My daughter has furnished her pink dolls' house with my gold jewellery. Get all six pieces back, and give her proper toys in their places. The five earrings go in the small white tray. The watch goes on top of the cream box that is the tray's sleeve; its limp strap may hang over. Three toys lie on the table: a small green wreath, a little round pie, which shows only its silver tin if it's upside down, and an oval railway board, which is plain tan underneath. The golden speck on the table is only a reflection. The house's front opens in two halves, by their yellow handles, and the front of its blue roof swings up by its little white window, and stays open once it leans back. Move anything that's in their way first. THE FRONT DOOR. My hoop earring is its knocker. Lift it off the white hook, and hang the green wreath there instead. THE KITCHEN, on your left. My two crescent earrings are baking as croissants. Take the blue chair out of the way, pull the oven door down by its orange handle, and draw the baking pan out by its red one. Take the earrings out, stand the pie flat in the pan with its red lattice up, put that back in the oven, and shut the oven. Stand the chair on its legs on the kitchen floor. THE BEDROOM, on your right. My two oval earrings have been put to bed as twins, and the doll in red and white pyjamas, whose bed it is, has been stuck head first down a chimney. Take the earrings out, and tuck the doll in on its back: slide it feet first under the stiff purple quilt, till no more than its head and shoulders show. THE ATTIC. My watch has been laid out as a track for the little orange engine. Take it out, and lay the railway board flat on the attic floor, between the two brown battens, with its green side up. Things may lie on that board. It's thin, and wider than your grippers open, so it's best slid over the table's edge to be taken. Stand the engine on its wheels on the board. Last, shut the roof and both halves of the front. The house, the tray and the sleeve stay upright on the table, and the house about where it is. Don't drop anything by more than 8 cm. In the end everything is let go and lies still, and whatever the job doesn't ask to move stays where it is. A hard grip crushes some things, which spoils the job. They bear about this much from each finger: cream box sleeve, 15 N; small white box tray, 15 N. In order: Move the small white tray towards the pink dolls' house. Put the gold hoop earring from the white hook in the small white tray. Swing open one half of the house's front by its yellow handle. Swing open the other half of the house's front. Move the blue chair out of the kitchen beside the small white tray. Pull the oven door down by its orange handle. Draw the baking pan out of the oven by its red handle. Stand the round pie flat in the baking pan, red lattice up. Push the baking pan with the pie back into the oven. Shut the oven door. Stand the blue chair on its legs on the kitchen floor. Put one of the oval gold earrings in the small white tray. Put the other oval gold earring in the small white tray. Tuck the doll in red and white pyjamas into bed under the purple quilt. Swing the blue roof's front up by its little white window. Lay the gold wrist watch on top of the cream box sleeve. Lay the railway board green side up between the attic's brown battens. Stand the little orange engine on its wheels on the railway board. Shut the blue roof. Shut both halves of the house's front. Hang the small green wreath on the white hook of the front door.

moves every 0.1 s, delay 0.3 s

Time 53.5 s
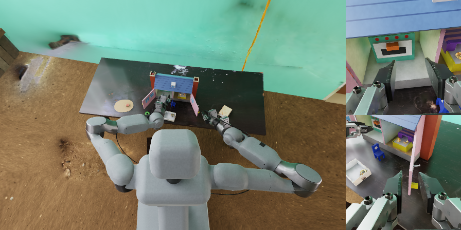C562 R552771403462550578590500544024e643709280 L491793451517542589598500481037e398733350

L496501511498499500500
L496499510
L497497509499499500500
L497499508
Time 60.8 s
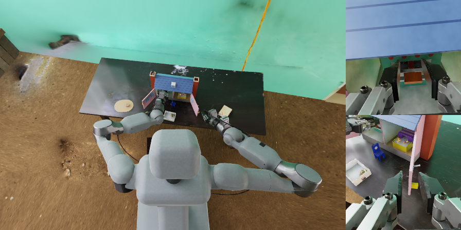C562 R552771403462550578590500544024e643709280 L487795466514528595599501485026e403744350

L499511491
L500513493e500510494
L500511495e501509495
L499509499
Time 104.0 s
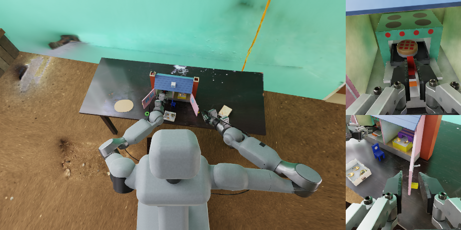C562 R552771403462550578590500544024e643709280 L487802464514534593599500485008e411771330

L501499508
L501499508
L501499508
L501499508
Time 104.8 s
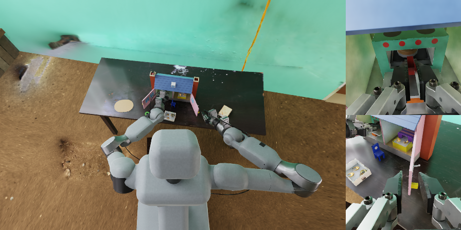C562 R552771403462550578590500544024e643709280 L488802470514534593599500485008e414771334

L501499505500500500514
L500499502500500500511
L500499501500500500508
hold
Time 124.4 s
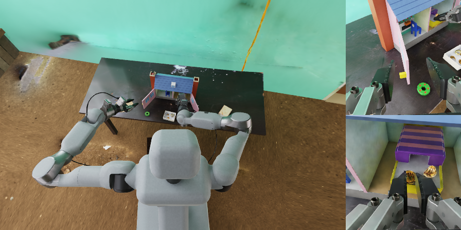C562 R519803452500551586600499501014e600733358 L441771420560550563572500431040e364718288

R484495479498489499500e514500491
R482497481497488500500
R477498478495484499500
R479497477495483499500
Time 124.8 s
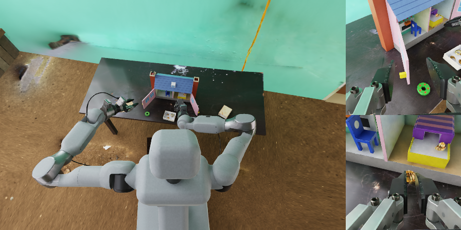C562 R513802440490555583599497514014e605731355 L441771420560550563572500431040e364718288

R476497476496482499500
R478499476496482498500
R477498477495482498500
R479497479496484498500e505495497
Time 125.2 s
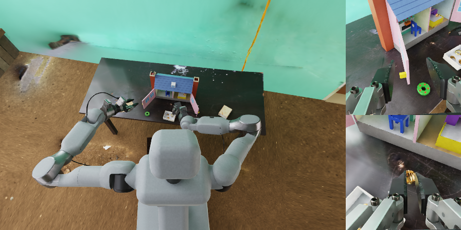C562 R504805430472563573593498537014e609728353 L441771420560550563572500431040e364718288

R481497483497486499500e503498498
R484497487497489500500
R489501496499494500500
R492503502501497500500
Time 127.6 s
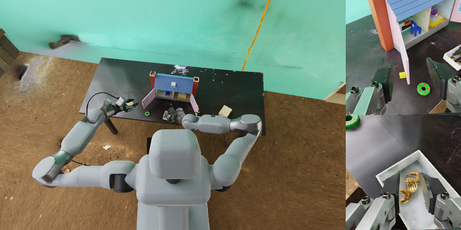C562 R491813418454571553575500566027e610727352 L441771420560550563572500431040e364718288

hold
R508484504502505501500
R517468508503509501500
R518473515504513502500
R518486522505516502500e501513495
R519497521505517502500e497520496
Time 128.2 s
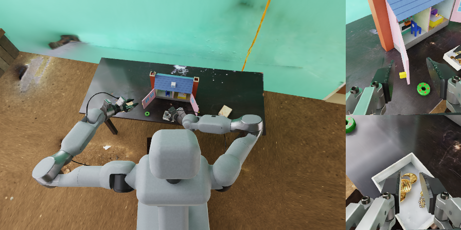C562 R496806421459569559581498558027e611728351 L441771420560550563572500431040e364718288

R519499521505518503500
R519499522504518503500
R520499523504517502500
R520499524504517502500
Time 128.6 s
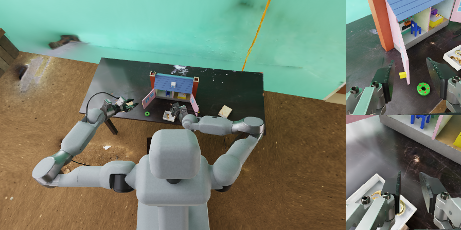C562 R505802431474562574593497535027e610732350 L441771420560550563572500431040e364718288

R521499524505518502500
R512501514503510501500
R510502511502508501500e492513500
R514500515503511501500e490515500
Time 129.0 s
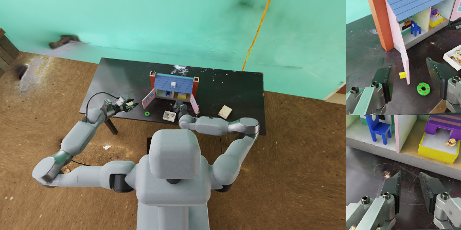C562 R513800440491556582599497513027e607736352 L441771420560550563572500431040e364718288

R512501514502511501500
R506502508501506501500
R506501507501505501500
R508502507501506501500
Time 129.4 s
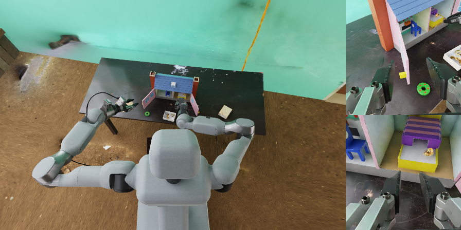C562 R518800445501553585600498500027e603740352 L441771420560550563572500431040e364718288

R506501507501506501500
R506502506501505500500
R505501505501504500500
R505502505501504500500
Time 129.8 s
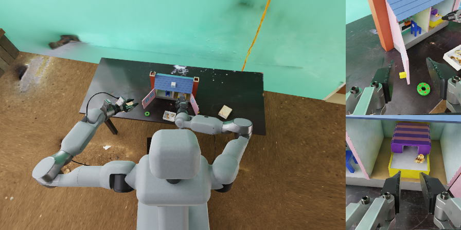C562 R521799448507552585600499492027e601742354 L441771420560550563572500431040e364718288

R505501505501504501500
R504502504500504501500
R503502502
R500503500
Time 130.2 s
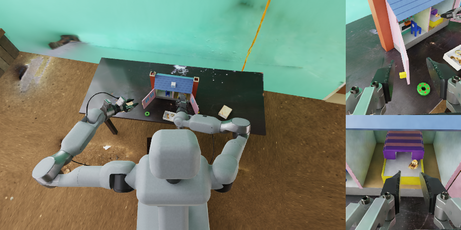C562 R523799450511550586599500487027e599742354 L441771420560550563572500431040e364718288

R501503499
R500503499
R500503498
R500503498
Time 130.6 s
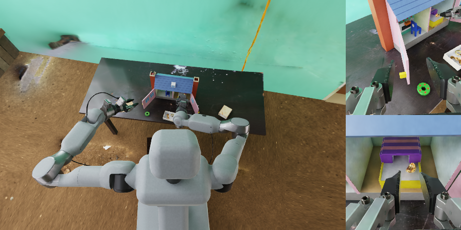C562 R524799451513550586599500485027e598743355 L441771420560550563572500431040e364718288

R500503499
hold
hold
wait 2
R500504506
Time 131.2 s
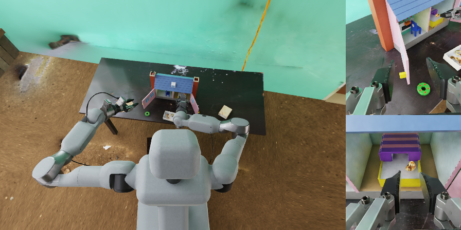C562 R523799451513550586599500485027e598743355 L441771420560550563572500431040e364718288

R501507510
R502507511
R502506509
R501504507
R502504507
R501504507
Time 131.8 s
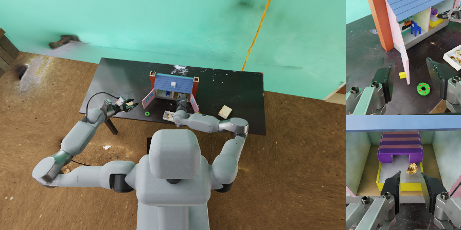C562 R524802455513550586599500485027e597744355 L441771420560550563572500431040e364718288

R501503505
R501503504
R501503504
R501502503500500499494
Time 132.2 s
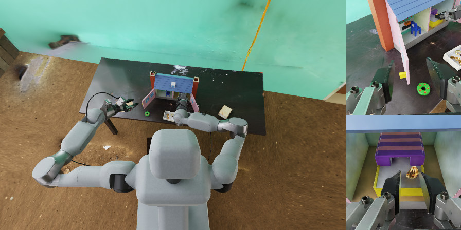C562 R524803457513550586599500485027e596744355 L441771420560550563572500431040e364718288

R501502501500500499494
R502502500500500499488
R503502500500500499488
R503502500500500499490
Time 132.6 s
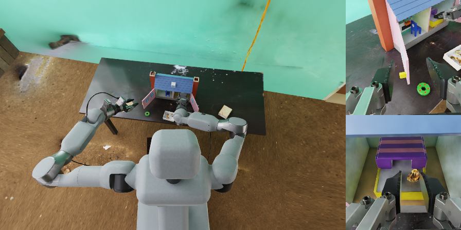C562 R524803458513550586599500485021e595744356 L441771420560550563572500431040e364718288

R503502500500500500492
R502502500500500500495
R502502499499500500495
R501502499499500500504
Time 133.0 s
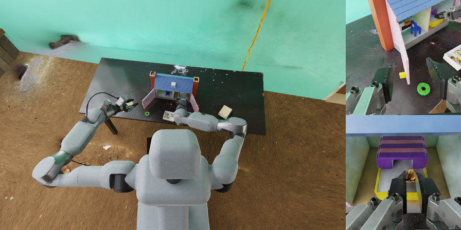C562 R524803458513549586599500485015e595744356 L441771420560550563572500431040e364718288

R501502499
R501502499
R501502499
R501502499
R501502499
R501502499
R501502499
R499496485
R498490472
R492488471
R484492472499496501500
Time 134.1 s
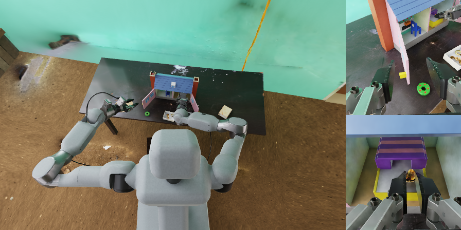C562 R525803456514550585599500484015e596744355 L441771420560550563572500431040e364718288

R481498470497494500500
R482500471497494500500e504508494
R479501472496493500500e503508494
R476503472494491501500
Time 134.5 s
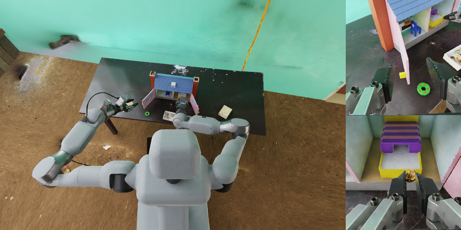C562 R521801444511552584599499488015e599744354 L441771420560550563572500431040e364718288

R476501475494491501500
R477500476495492501500
R474499474494491501500
R475500475495491501500
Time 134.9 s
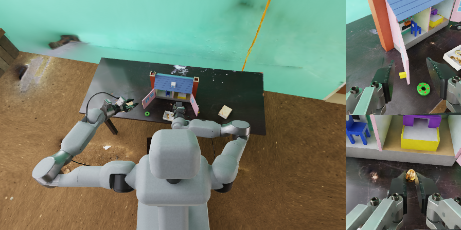C562 R513804433502560580600498499015e600745352 L441771420560550563572500431040e364718288

R476499478496491501500
R477501478495492500500
R480500481496493500500e496504500
R484498486497494501500e497504500
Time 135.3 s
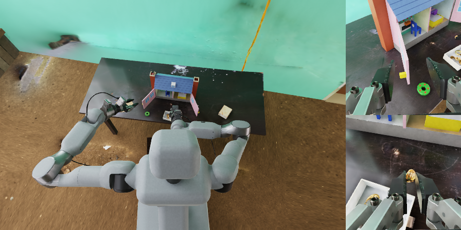C562 R505806423493566575599498510015e600745352 L441771420560550563572500431040e364718288

R489504493498497501500
R493506499
R494508500500499501500
R495507500
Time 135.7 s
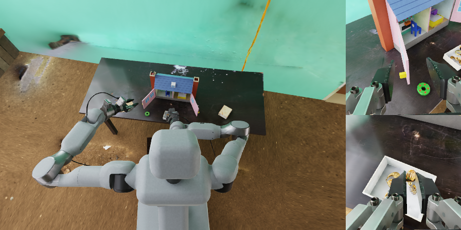C562 R499808417488570570598499518015e599746352 L441771420560550563572500431040e364718288

R496505501
R495505500500498500500
R495505500
R496503501
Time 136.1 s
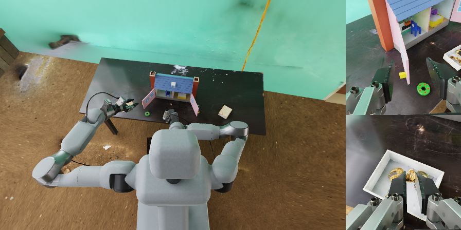C562 R498811417488571570598499518015e598748352 L441771420560550563572500431040e364718288

R496502501
R496499501501500501514
R497498501501500501513
R497497501500499501510
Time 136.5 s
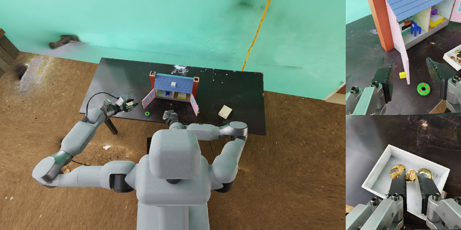C562 R497814417487571569598499519015e597748352 L441771420560550563572500431040e364718288

R498497501
R498497502
R498497501
R498497501
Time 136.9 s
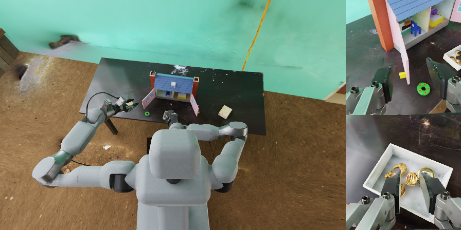C562 R497814417487571569598499520027e597748352 L441771420560550563572500431040e364718288

R498498501
hold
hold
hold
R504485497502499501500 L507497514503495499500
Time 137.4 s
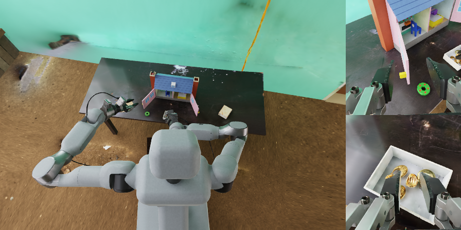C562 R496814417486571569598500520027e599747352 L441771420560550563572500431040e365720288

R509471494503498501500 L514493527507490498500
R509472494502498501500 L518492522506492497500
R513478495504495502500 L517491522506492496500
R522481496507492502500 L516490529508489496500
R524487496506494501500 L517492523507492497500
R521488494506494502500e534491473 L518492523507492497500
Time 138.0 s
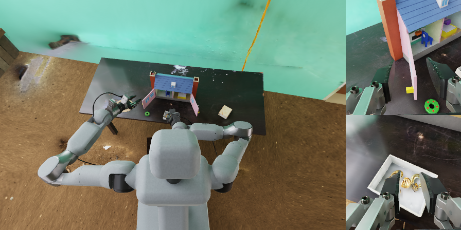C562 R499803416481567572597501525027e605744349 L445769430552542575582503442040e367728292

R523485495507492503500e538488466 L516490529508489497500
R524491495504494502500 L518493522506492496500
R522489496505494502500 L517493522506492496494e522538518
R523486495507492503500 L516492529508489497494e529544523
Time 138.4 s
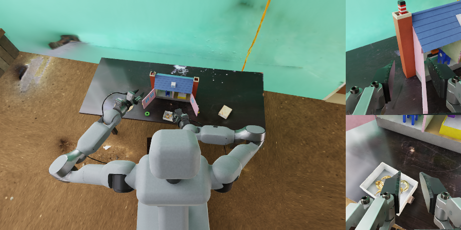C562 R509796415471558576594501535027e619738338 L451765441541531586590505456040e372741298

R524491497506494501500 L516494523506491496494
R512497498 L515494523505492496500
R502500498 L512492526507490497500
L515494524506492497500
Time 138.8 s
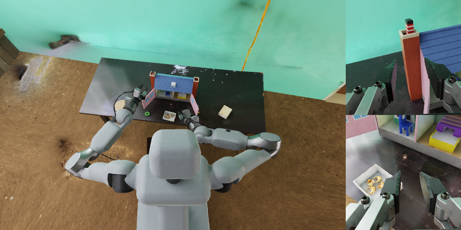C562 R518791414462550578590500544027e630732327 L458763450530521593595504468034e382756306

L510499513503496498500
L506497512503496499500
L505497513503495499500
L509497512503496498500
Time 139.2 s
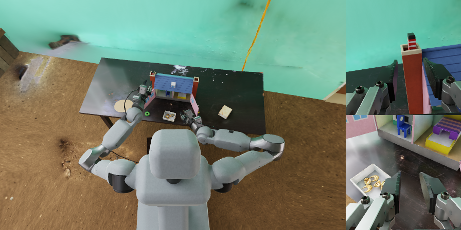C562 R518790413462550578590499545027e631730324 L462760458521513597598502479033e391765313

L506498510502496499500
L505498508502497499500
L505498507502498499500
L504499507502498499500
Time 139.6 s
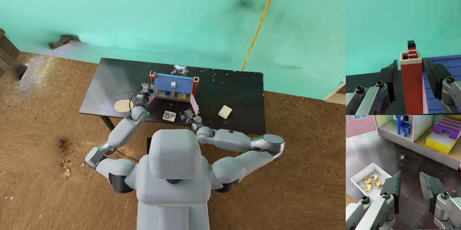C562 R518791413462550578590499545027e631730324 L464759463514508599599501486033e397769318

L504498507502497499500e513508506
L504498507501497499500e514508506
L502499505
L499500502
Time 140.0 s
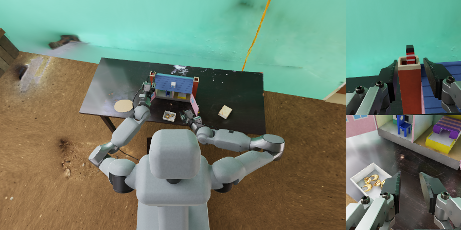C562 R518791413462550578590499545027e631730324 L466758465511506599599501489033e401771320

L499499501
hold
hold
L499499509500501500500
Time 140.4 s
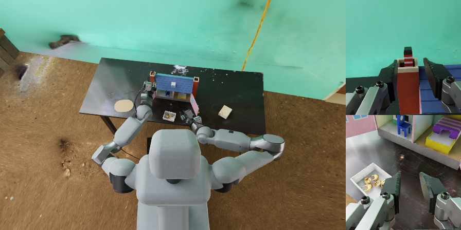C562 R518791413462550578590499545027e631730324 L467758467510506599599500490033e403772321

L499500515501503500500
L498500515
L498501512
L502500510
L503500509
L503501508500501500500
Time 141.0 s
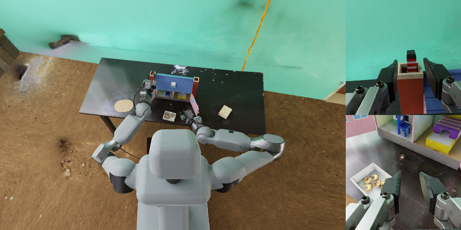C562 R518791413462550578590499545027e631730324 L466758472512505599599500488033e404771323

L502501507
L502500504
L502500504
L503500504
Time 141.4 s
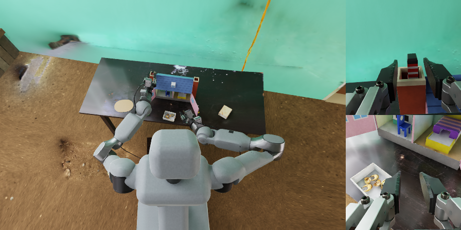C562 R518791413462550578590499545027e631730324 L466758475512505599599500487033e406771326

L502501503500501500492
L503500501500501500492
L502500500500500500484
L501500500500500500484
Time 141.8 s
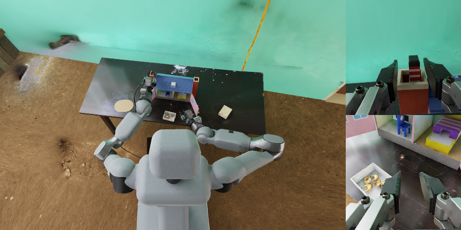C562 R518791413462550578590499545027e631730324 L466758476513505599599500487030e406771327

L502501500500500500486
L502501500500501500490
L501501500500501500491
L500500500500500500495
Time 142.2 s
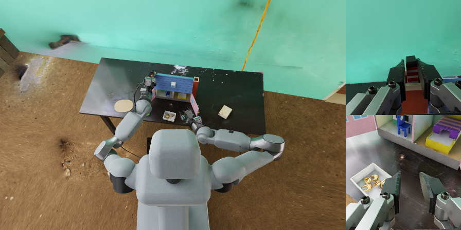C562 R518791413462550578590499545027e631730324 L466758476513505599599500487013e406771327

L500500500500500500495
L500500500500500500495
hold
hold
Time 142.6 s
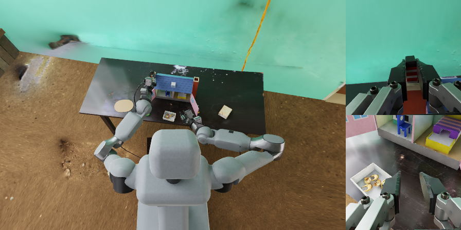C562 R518791413462550578590499545027e631730324 L467758476513505599599500487013e406770327

hold
L500487500
L500473500
L499461500
L498458500
L499459496501502500490
L500457492501505500490
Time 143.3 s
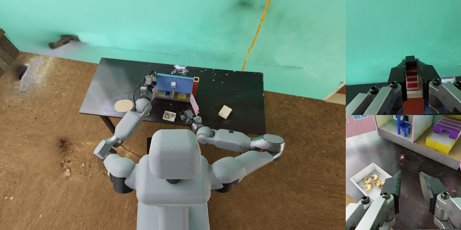C562 R518791413462550578590499545027e631730324 L467752476514506599599500486013e405769328

L501471483501511500490e481492488
L503487475502516500490e474492476
L498501483500509500490
L498502485500507500490
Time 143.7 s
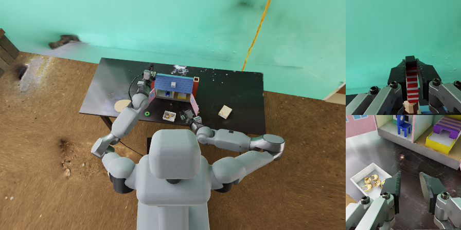C562 R518791413462550578590499545027e631730324 L469737471526505596596500474013e400765328

L504500482500511500490
L498501483500509501490
L498499491501505500490
L501499492501505500490
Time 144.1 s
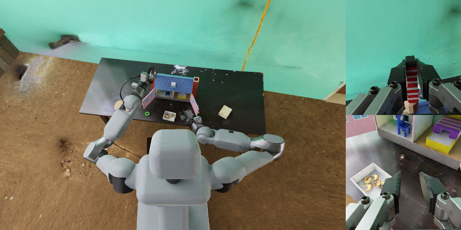C562 R518791413462550578590499545027e631730324 L470738465539506592592500461013e394762323

L500501491500505500490
L497500492500504500490
L500500492500505500490
L500499492500505500490
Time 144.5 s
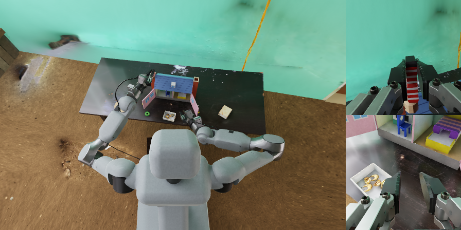C562 R518791413462550578590499545027e631730324 L470739461546505589589500454013e389760319

L498500493500504500490
L499500494500503500490
L499500496
L498499499
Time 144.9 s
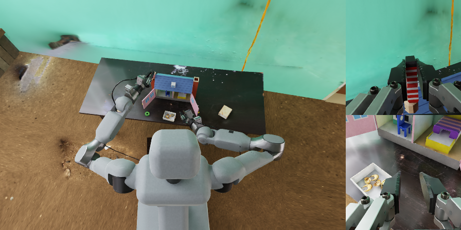C562 R518791413462550578590499545027e631730324 L470739457553506585585500447013e387758317

hold
hold
hold
hold
